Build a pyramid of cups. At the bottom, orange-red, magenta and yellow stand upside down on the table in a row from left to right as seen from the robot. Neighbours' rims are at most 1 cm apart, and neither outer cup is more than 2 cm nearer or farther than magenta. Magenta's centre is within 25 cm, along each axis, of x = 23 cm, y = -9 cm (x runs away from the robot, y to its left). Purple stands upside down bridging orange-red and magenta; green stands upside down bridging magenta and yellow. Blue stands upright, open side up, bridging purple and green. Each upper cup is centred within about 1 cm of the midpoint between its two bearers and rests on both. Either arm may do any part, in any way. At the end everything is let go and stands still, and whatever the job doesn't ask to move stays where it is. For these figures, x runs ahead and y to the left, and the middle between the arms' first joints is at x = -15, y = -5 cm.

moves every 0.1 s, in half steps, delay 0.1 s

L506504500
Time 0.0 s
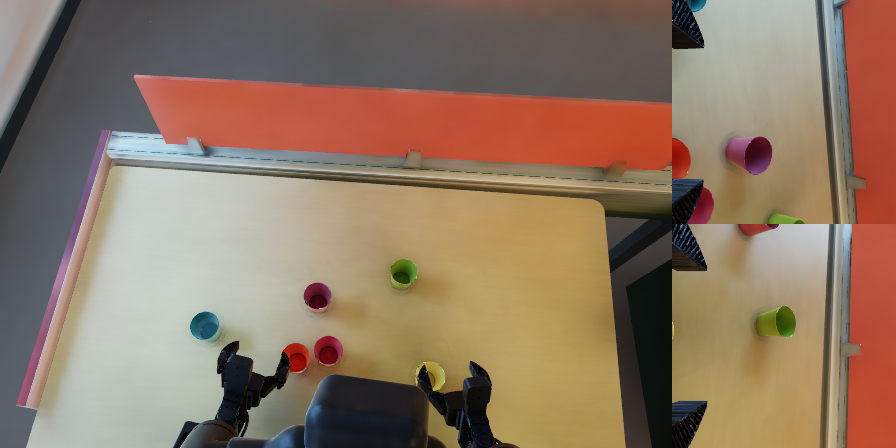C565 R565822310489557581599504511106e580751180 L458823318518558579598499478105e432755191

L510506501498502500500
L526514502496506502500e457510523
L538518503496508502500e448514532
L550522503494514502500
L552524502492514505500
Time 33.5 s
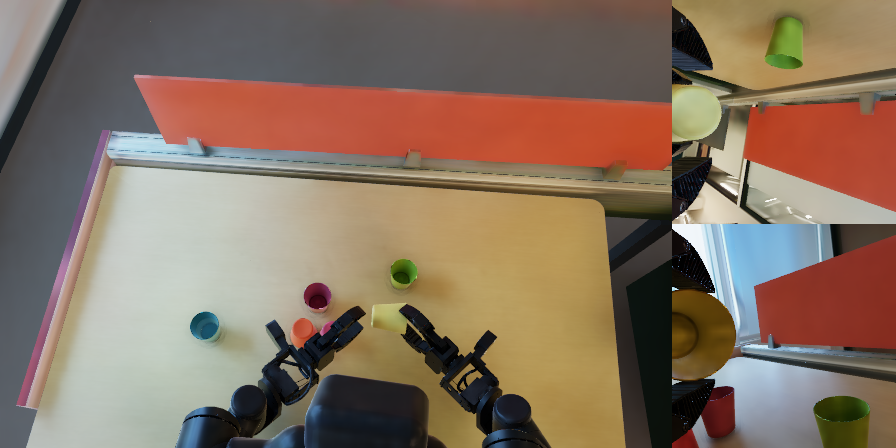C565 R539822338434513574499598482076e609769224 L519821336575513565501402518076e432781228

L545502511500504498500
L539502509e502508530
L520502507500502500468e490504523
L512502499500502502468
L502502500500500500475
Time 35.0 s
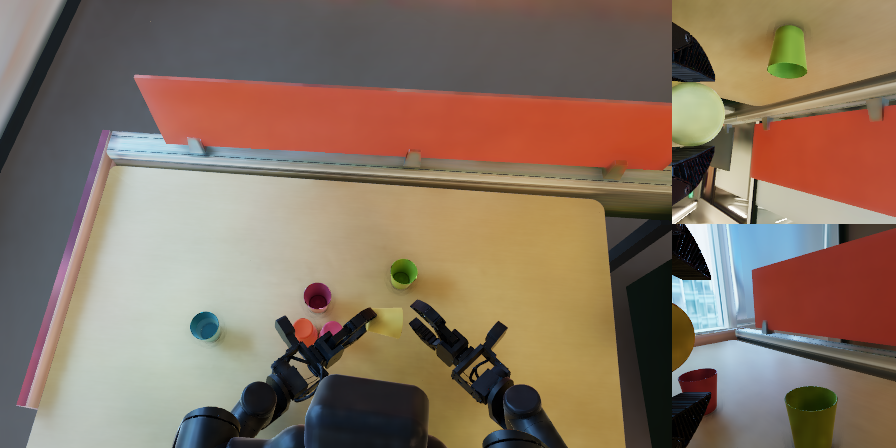C565 R547827346435522572516597485095e612769231 L522825336573524563519403514057e428781231

R506526558505492460500 L496522476504502536490
R504522554505494462500 L499522478506504536490
R502520552505494462500 L498522476507504538490
R497522548505492462500 L499522478507502538490
R497518546505492462500 L504522478506504536490
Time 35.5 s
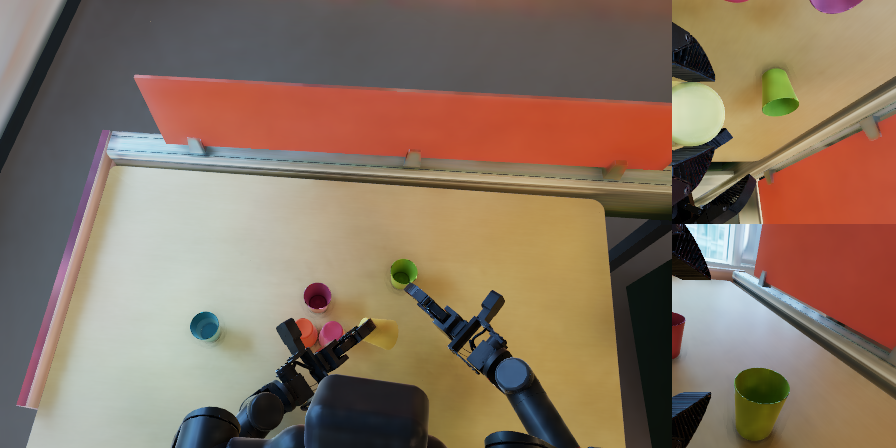C565 R548834359442542570551585491095e612770241 L520832331562545564553416508057e427779229

R497518540505492462500 L506522478504504536490
R495516538505492462500 L507520481506504536490
R494516534505492462500 L509518481506504536490
R494514532505492462500e480510533 L509522481506504536490
R494516528505492462500e480510531 L511520483506504536490
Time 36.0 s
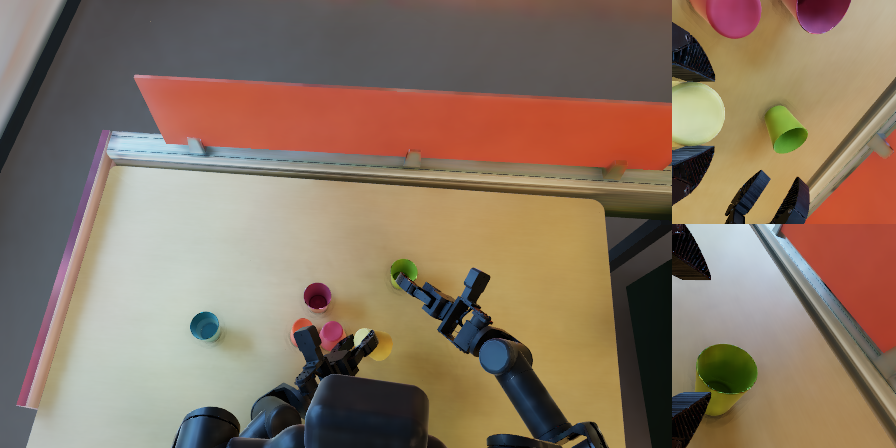C565 R549840368457559568579561498095e609772251 L519839327544561565580440502057e430781229

R494512526506492464500 L511522483504504536490
R496512522503492462500 L511520483504504536490
R495512518504492464500 L509518487506504534490
R493504513503494480500 L509512491503504520490
R495506508503494480500 L508510493503504520490
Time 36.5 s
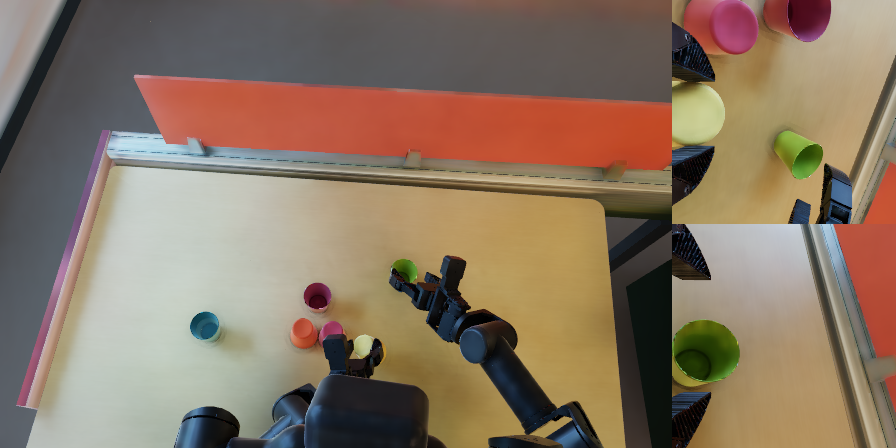C565 R548843373471567569593535505095e605773258 L520845324526569567594466498057e436783232

R501512510504494470500 L504512494504502528490
R494508506502496476500 L509510491503502520490e512508529
R494508506502494474500 L508508495504504524490e512508535
R501510508504492464500 L502512500504504534490
R494508506504494472500 L510508499504504526490
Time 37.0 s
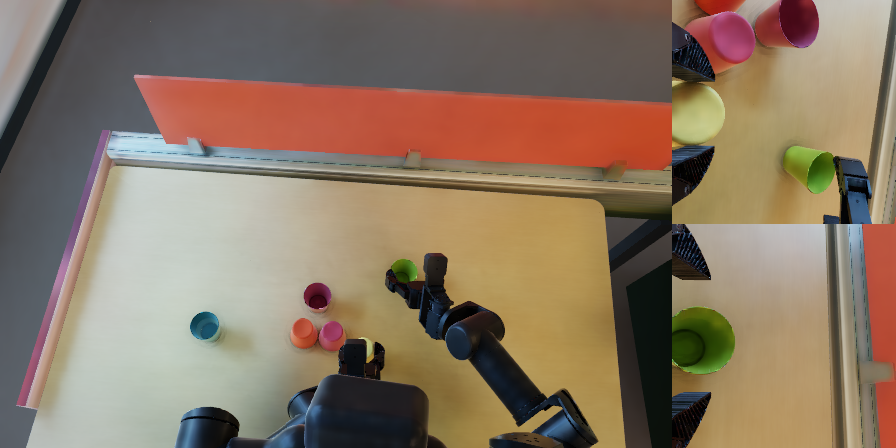C565 R549845375487570570599508510095e603773263 L519848324508571570600493496057e440785237

R494508504503496482500 L508508499503504516490
R500508502499498490500 L502508500501502508490e499502520
L504502498e495502516
hold
hold
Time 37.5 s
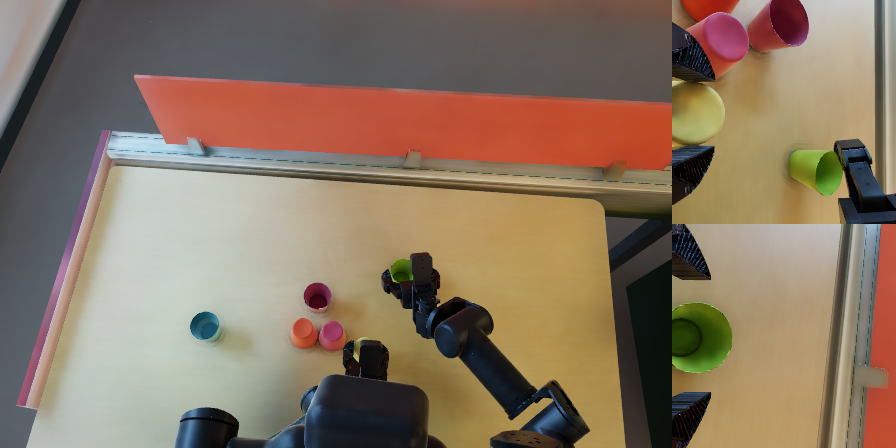C565 R548846375492571570599500512095e600773266 L520848324504571570600500494057e444786241

hold
hold
hold
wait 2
R499520508 L498502526
R497540516 L496506552
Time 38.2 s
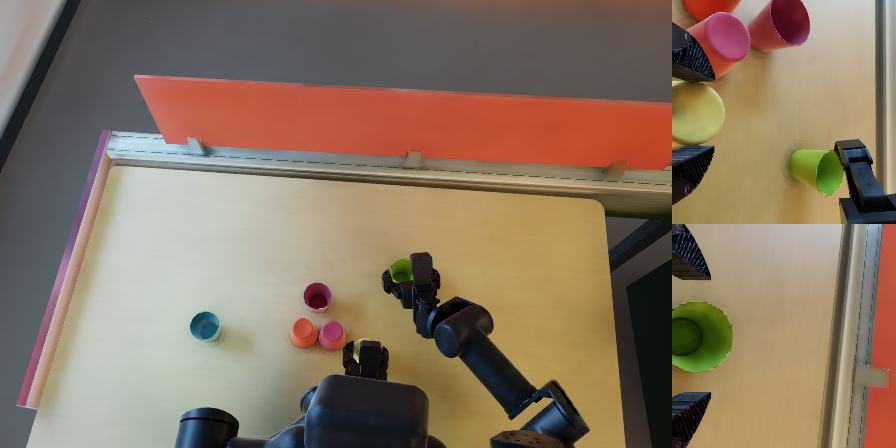C565 R548847376492571570599500512095e599774266 L520849324505571570600500494057e444786242

R497550518 L492518561
R499550520 L494530553
R501536516 L496534528e500500534
R501522510 L497528512e496500526
R500510506502500500468 L498520502
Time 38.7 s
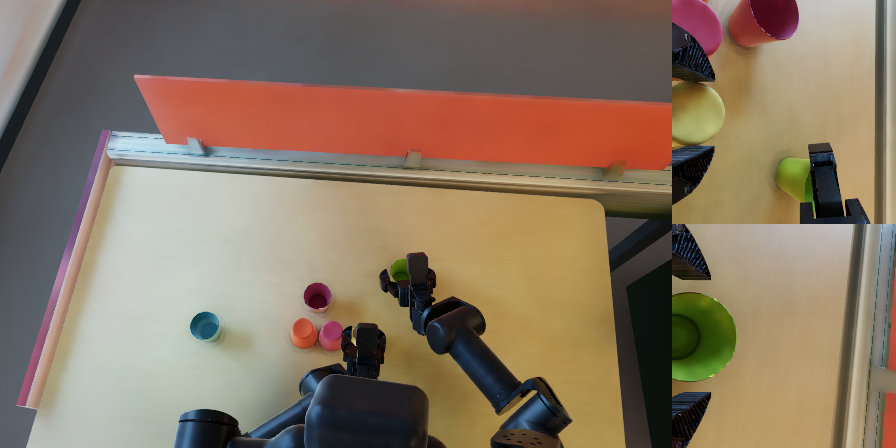C565 R548858380492571570599500512095e594775269 L519855335504571571600500495057e445786249

R500504502500500500468 L500512498
R500502500500500500473 L502506500500500500514
R498500500500500500488 L502504500500500500508
R498490498500500500487 L502502500500500500506e491498519
R500480498500500500487 Le488498523
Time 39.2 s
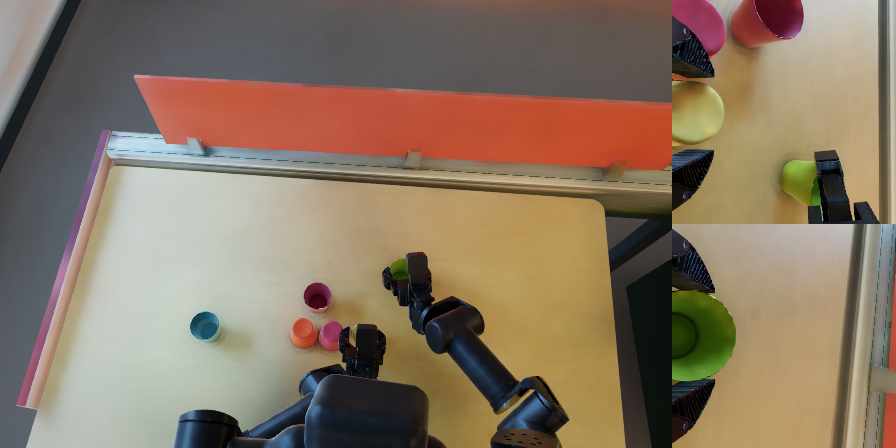C565 R547858380492571570599500512076e594775269 L519856334504571570600499495065e444786251

R493456488501500508490 L500494500
R491438479499502514490 L500488494
R495456486501502508490 L500490494
R486456475499504520490 L497478490500500494500
R475446452496506534490 L497460486497500488500e462494503
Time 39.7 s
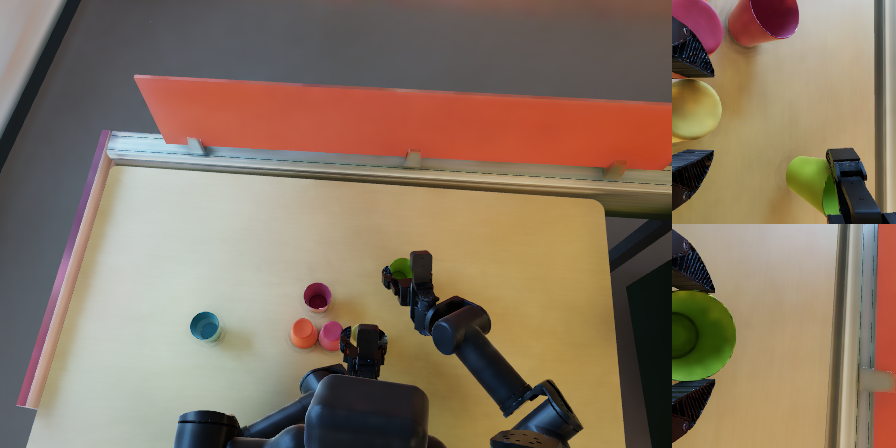C565 R544847375485571569599511510076e599774264 L519853334505570571600498494065e441786252

R479444451497508538490e526506434 L495442484494498474500e443490494
R479456457496508536490e516506439 L495430486496496464500
R490476473497504522490 L491454491496496476500
R492480474500504524490 L487458493494496476500
R486472471498506534490 L484444495494498468500
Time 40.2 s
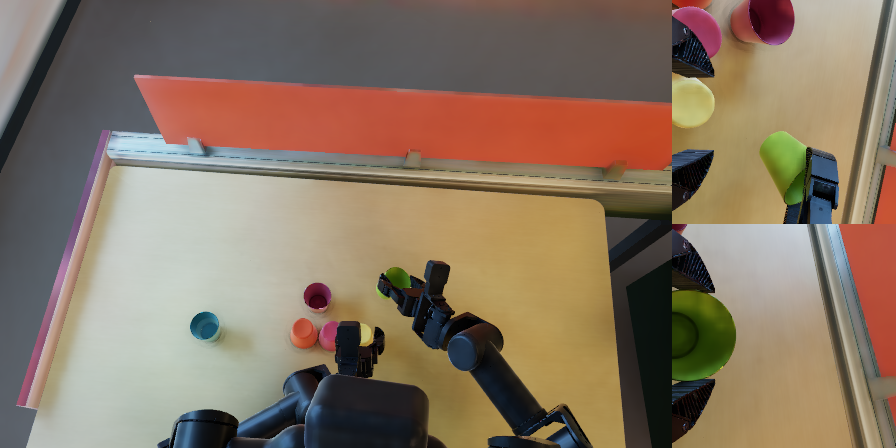C565 R539837366469566568592539505076e604775253 L519839331520570568597475496065e430783248

R492484474497506522490 L482458501497496478500
R495484478497506522490 L478458503496496476508
R486476473496506532490 L476446502494496466508
R495484478497504522490 L470462506495496478506
R495486480497504522490 L471468510495498478507
